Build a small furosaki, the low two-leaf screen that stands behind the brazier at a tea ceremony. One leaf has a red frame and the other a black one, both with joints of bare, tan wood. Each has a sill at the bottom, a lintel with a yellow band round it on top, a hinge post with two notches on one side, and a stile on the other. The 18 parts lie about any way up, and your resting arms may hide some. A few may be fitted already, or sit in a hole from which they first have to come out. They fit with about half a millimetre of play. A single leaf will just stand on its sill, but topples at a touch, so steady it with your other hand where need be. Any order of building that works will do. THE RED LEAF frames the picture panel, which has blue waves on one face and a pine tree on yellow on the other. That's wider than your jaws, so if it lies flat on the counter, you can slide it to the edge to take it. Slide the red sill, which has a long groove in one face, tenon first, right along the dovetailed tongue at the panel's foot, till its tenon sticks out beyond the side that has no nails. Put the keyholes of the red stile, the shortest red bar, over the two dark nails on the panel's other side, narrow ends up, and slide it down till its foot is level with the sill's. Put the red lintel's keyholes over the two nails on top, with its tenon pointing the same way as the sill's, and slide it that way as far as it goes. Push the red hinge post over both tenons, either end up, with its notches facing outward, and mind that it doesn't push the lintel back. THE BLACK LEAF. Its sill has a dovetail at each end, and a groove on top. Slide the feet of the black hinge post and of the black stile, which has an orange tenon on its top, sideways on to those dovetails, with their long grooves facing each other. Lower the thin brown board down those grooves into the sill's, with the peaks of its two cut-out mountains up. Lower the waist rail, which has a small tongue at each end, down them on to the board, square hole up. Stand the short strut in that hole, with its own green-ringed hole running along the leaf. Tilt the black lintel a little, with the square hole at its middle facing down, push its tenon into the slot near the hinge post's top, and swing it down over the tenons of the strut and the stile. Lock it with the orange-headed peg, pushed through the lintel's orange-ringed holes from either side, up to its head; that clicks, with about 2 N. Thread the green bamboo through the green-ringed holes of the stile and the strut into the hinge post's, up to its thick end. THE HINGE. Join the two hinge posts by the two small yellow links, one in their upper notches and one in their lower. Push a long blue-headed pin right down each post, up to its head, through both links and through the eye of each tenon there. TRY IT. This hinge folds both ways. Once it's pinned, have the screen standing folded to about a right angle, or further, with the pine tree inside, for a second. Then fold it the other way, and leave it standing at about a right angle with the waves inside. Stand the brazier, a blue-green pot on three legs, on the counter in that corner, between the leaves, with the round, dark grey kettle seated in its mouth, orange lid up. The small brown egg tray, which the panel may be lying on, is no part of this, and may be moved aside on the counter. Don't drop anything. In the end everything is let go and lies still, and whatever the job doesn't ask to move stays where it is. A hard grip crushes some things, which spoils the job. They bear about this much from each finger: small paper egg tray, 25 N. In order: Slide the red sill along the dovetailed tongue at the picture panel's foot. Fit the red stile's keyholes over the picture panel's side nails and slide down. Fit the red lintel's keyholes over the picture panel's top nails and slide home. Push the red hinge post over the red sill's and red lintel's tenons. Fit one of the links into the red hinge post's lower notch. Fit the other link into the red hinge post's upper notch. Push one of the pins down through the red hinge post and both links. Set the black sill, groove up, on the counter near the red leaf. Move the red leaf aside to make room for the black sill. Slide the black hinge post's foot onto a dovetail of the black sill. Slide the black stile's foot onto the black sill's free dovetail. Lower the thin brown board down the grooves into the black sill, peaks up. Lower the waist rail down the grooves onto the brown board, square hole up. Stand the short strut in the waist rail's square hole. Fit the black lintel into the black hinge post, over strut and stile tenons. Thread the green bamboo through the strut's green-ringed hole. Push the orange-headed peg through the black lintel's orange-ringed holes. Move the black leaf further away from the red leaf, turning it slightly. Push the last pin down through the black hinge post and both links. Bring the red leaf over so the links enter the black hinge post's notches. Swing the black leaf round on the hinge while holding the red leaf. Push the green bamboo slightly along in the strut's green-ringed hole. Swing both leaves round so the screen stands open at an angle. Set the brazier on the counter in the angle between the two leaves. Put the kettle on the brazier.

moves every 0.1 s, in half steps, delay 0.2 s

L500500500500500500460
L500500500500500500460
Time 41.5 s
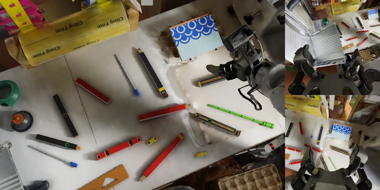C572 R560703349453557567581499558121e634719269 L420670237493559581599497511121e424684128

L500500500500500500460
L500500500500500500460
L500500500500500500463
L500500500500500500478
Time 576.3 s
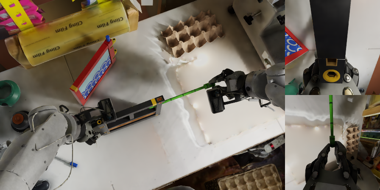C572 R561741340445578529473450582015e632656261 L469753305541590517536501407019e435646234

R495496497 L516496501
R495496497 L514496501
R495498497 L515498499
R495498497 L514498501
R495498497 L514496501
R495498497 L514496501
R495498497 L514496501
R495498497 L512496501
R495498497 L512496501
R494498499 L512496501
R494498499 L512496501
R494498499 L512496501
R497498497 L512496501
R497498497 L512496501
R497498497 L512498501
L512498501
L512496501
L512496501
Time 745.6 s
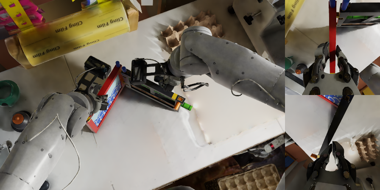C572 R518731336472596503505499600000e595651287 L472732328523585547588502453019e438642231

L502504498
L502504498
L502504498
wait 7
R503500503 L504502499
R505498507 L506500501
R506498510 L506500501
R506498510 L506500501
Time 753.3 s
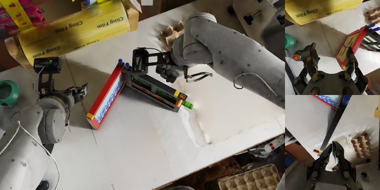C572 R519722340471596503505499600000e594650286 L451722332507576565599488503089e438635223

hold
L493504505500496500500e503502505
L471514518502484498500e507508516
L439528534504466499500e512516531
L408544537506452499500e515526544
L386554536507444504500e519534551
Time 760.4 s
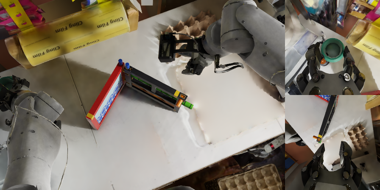C572 R535708343465593506510498600049e608650281 L399728333434558549559500580069e453644240

R526492504500504502500 L523472497503506503490
R525492506501504504500 L523472499503508503490
R526490504 L523472499503508503490
R528490504499502504500 L523470497503508503490
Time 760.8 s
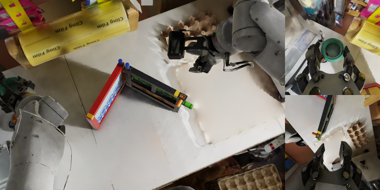C572 R539707344463593506511498599049e612651279 L404726332437558552563500577069e455640237

R528490504 L525470497502508502490
R525492506502502502500 L523472499502508502490
R523492505501502504500 L522472501503510503490
R526492504 L523472499503510503490
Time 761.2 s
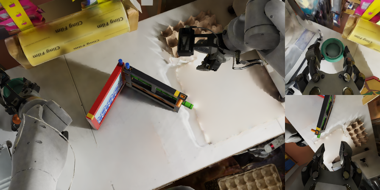C572 R544705344462592507513498599049e615653278 L408723330440558555567500574069e457637234

R528490504501504504500 L523470497503510503490
R527490506 L523470497503510503490
R526492504 L519472498503508503490
R523492505500502502500 L521472498503508503490
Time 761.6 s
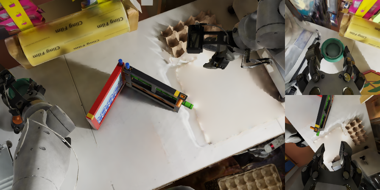C572 R549703345459591508514498599049e619654276 L414720329443557559572500569069e458634230

R523490505501502504500 L521474498502510502490
R523492505 L519474498502510502490e496484479
R522494503502502502500 L516474500503508503490
R520494502500504502500 L516476500504508501490
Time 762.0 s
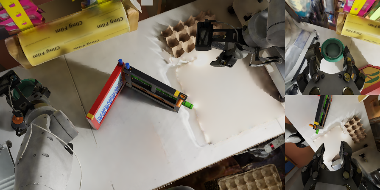C572 R553702346458590509515497599049e621655275 L418718328447557563577500564069e460631227

R520494502e506496491 L514478501504508501490
R514496503500502502500 L508480500503506503490
R511494505 L508480500503506503490
R512494503 L510478502503506503490
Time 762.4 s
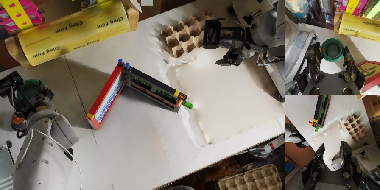C572 R557701346457590509517498599049e623656274 L421716327451557566580500560069e459629224

R514496503502500502500 L510478502502506502490
R512498503 L510482502
R510498502 L508482502504504501490
R510496500500502502500 L506482501
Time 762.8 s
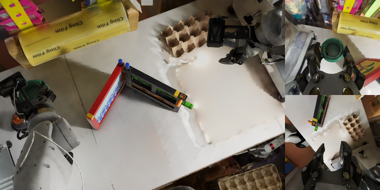C572 R559700347456589510517497599049e623656273 L424715326453557567582501557069e459628222

R510496500 L503480503503504503490
R512498503e502492492 L505480503503506503490
R510498502e500492492 L508482502
R510496502 L506484501502504500490
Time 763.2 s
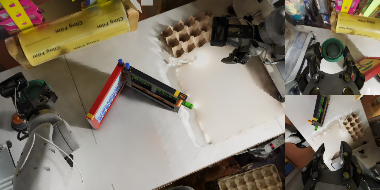C572 R560699347455589510517498598049e624656273 L425714325455557569584500555069e459627221

R510496502502502502500 L508484502
R510498502 L506482501503504503490
R510498500 L506482501
R508498500 L505482503502504502490
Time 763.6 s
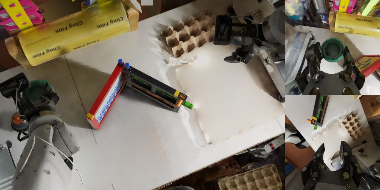C572 R562698348454588511518497598049e625656272 L427713325457557570585500552069e459626220

R506498501 L503482505
R504500501 L501484504
L499484504
L499486504
